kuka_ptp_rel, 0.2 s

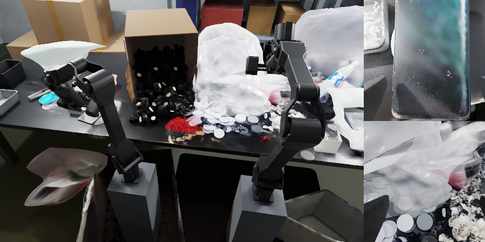R joints 1 70 74 -44 1 0, 354 -228 271, 75 -1 -66, 0 -100 2, 86. L joints 60 100 71 -53 24 72, 232 489 80, 42 -9 -90, -23 -97 -1, 86. Camera -485 -30 714, 75 12 -65, 16 -99 0

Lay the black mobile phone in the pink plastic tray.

L: PTP_REL {A1 0.12, A2 0.33, A3 -0.82, A4 1.19, A5 0.36, A6 0.37}
